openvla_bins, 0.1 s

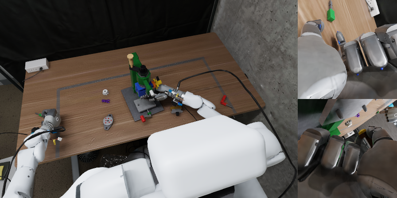R -21 -9 1067, -81 53 25, 35 78 -52, 10, tips -57 -154 228, -56 -173 230, -30 -144 134, -9 -147 131, 10 -154 122. L -595 114 1074, -85 -12 51, 40 -77 49, 29, tips -61 149 223, -61 189 225, -30 153 127, -9 155 124, 10 161 115. Camera 993, 0 -54 -84

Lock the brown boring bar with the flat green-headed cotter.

128 128 128 128 128 128 0 128 128 128 128 128 128 128 128 128 128 128 128 128 128 128 128 128 128 128 128 128 77 128 128 128 128 128 128 128 128 128 128 128 128 128 128 128
